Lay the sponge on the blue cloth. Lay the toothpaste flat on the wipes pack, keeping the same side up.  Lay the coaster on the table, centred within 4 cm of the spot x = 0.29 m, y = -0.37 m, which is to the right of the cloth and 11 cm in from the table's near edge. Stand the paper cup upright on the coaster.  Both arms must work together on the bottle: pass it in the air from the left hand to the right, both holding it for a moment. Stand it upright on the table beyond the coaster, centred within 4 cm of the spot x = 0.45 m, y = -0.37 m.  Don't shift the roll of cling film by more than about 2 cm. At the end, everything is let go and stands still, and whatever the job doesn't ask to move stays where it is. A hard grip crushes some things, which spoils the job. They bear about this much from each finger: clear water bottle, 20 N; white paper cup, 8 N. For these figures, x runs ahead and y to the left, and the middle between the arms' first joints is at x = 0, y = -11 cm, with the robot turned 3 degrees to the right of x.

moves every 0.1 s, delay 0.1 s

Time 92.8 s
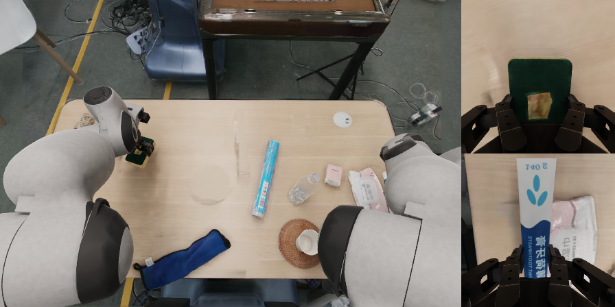C566 R639708304501600502400501497029e556582249 L420709343499600499595500469056e443579251

R477492512 L525489467501511499490
R479497511498500501490 L526489466501512499490
R478502512498499501490 L529489462501513500490
R483502510 L524490470501510499490
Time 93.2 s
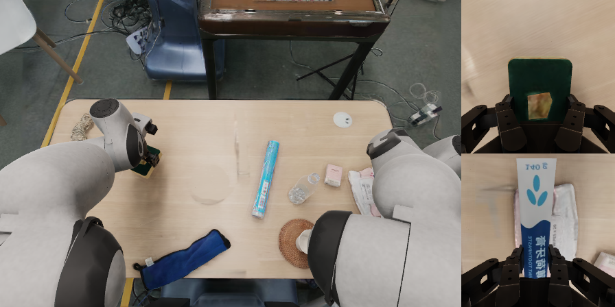C566 R630708309500600502400500495029e552581248 L427709332499600499591500459056e444573243

R490506508 L525489468501511499490
R497510505 L526489467501512499490
R502514504499500499490 L528489463501513500490
R505513504 L523489471502510499490
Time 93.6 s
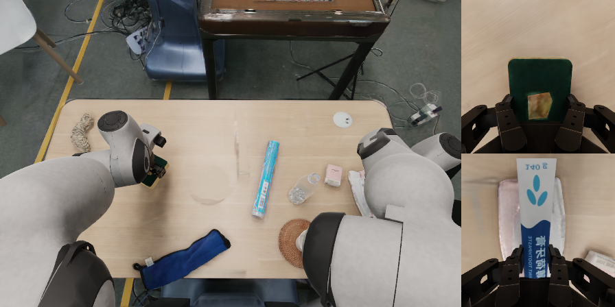C566 R625710310498600501400499493029e551581248 L434708322499600498587500450056e444568237

R508513504 L524489470502510499490
R509512505 L525489469502511499490
R509511506 L528489465501513499490
R509509506 L523489472501510499490
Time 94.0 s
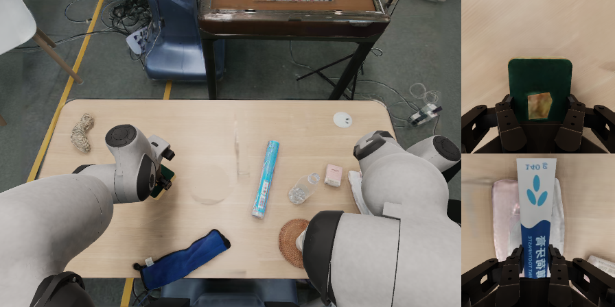C566 R625713310499600500400499494029e551582249 L440707314499600499583500444055e444565231

R509506507 L524488471502511499490
R510504507 L524488470502511500490
R510502507 L528489466502512500490
R510502508 L523489473502509499490
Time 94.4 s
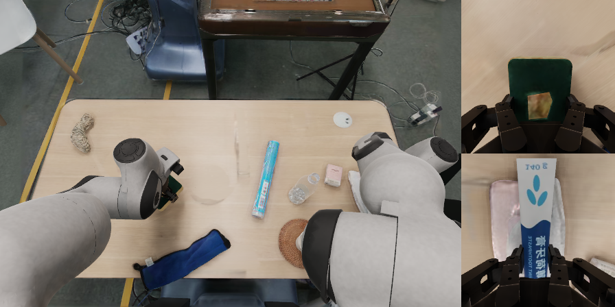C566 R625715309499600500400499494029e551583250 L447707304499600498576499435055e442561224

R509502508 L525489472502508499490
R508502508 L525489471502509500490
R506502507 L528489467502510500490
R504501505 L523489475502507500490
